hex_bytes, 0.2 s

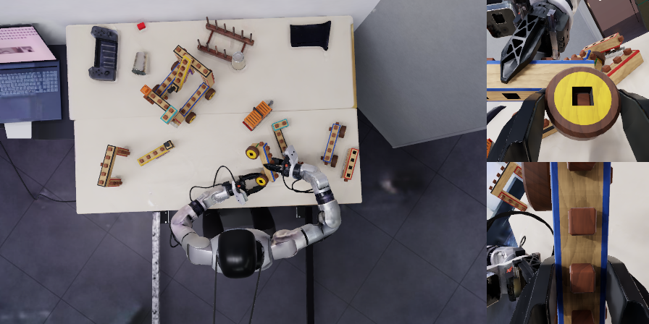R 95 1368 59, -90 35 25, 43 67 60, 31. L 70 1397 -9, 95 -10 29, 30 52 -80, 51. Camera 1505, 0 100 5, 100 0 0

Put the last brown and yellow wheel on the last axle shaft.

7F58267F57DD8027FEFFF8617FE7ED801809801DFB
